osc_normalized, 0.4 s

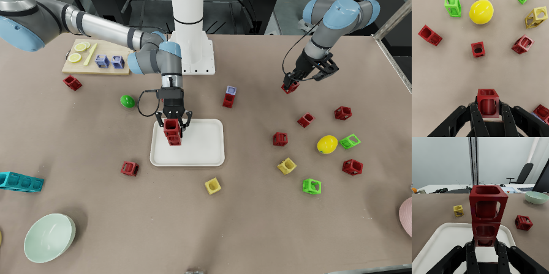R 520 -64 91, 82 0 -58, 0 -100 0, 45. L 302 444 114, 0 1 -100, 42 -91 -1, 45. Camera 804 10 700, -41 7 -91, 5 100 5

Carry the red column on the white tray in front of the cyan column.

[0.006, -0.053, 0.129, 0.000, 0.000, 0.000, 0.88, 0.000, 0.000, 0.000, 0.000, 0.000, 0.000, 0.88]
